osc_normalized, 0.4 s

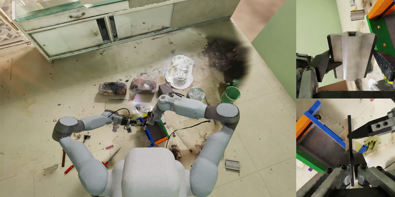R 386 -10 313, -13 32 -94, 37 89 26, 5. L 365 11 286, -12 -96 -25, 13 23 -96, 74. Camera 46 15 1509, 41 -2 -91, 0 -100 2

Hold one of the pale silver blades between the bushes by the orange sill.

[0.000, 0.007, 0.000, 0.000, 0.000, 0.000, 1.00, 0.000, -0.001, 0.002, 0.000, 0.000, 0.000, -0.78]
